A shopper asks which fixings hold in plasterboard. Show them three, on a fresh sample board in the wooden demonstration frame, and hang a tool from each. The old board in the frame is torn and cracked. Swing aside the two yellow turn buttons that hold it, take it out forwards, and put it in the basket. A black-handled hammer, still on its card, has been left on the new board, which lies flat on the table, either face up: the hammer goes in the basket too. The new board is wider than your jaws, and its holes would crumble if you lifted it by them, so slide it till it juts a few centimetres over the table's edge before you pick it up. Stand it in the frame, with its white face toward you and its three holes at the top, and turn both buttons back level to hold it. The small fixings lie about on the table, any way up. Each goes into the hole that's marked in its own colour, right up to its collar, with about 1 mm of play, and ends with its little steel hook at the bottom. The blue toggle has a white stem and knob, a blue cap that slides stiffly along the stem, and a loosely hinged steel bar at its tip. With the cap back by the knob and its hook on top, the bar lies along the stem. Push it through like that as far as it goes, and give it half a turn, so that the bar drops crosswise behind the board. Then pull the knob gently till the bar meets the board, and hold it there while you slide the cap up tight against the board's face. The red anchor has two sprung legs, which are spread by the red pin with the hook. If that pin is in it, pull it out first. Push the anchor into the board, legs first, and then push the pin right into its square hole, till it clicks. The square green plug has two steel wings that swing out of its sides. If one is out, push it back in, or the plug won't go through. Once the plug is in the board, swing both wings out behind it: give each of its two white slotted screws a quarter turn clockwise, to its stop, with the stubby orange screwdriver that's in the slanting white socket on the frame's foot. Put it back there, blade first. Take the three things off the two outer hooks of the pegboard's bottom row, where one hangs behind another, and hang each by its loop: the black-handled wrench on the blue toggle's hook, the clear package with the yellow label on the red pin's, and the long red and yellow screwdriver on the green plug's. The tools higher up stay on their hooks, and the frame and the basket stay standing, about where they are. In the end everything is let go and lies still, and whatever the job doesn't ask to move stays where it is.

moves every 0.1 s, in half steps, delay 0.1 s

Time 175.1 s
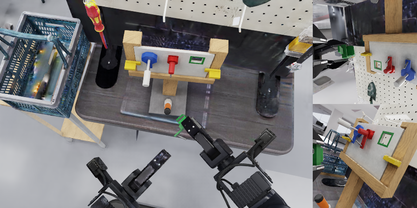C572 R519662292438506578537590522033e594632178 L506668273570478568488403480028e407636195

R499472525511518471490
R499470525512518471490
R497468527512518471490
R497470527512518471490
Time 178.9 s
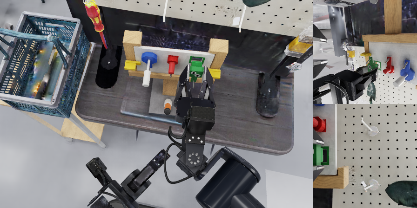C572 R523639318510500599599500490033e576636200 L506669273570478568488403480028e407636195

R504502509
R503502514
R503500516
R505502515e506492517
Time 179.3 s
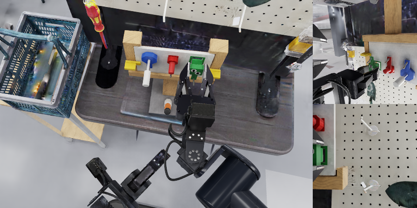C572 R523639320510500599599500490033e575636201 L506669273570478568488403480028e407636195

R504500509e509492513
R503502504
R502504502
R504504501
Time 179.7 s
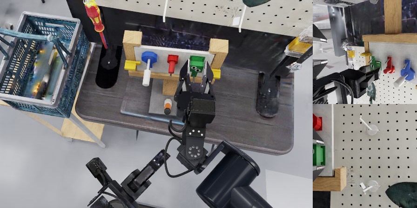C572 R524639321510500599599500490033e576635203 L506669273570478568488403480028e407636195

R504504501
R502504502
R502504502
R502502500
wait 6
R501502506500498502490
R502502512
R504502509
R502500510
R502500512
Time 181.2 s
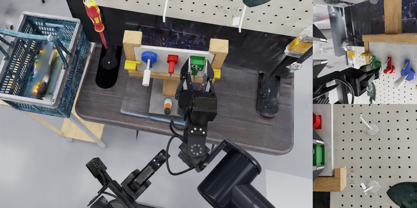C572 R524639323509500600600501491033e576635204 L506669273570478568488403480028e407636195

R502500512
R502500510
R501500506e504494511
R501500504e506494511
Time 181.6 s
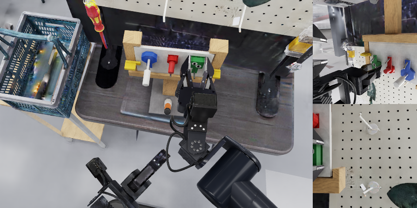C572 R524639324509500600600501491033e576635205 L506669273570478568488403480028e407636195

hold
hold
hold
hold
R500502500500500500514 L486488523505494513523
